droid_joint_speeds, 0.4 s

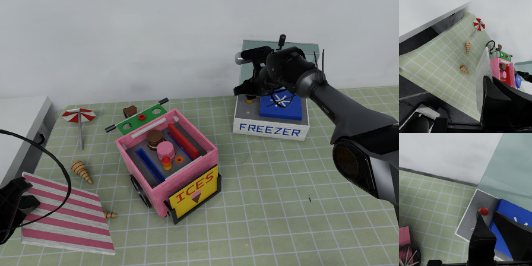R joints 18 140 -129 -4 47 3, 599 -125 109, 55 16 -82, 27 -96 -1, 31. L joints 15 38 -34 -17 49 -29, 206 305 225, 69 -3 -72, 51 -68 53, 5. Camera 17 9 606, 66 3 -75, 0 -100 -5

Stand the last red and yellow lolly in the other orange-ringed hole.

[0.00, 0.14, -0.18, 0.00, 0.04, -0.01, 0.70, 0.00, 0.00, 0.00, 0.00, 0.00, 0.00, 1.00]
